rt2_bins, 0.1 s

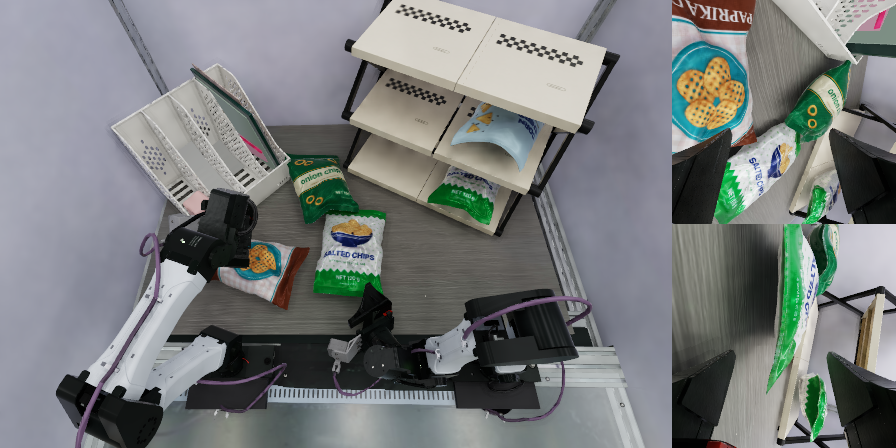R 137 -20 71, 81 51 -29, 31 5 95, 86. L 256 259 207, 61 22 -76, 79 -11 61, 86. Camera -126 32 914, 49 3 -87, 1 -100 -2

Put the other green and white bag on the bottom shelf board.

0 128 131 128 132 131 125 2 128 128 128 128 128 128 0
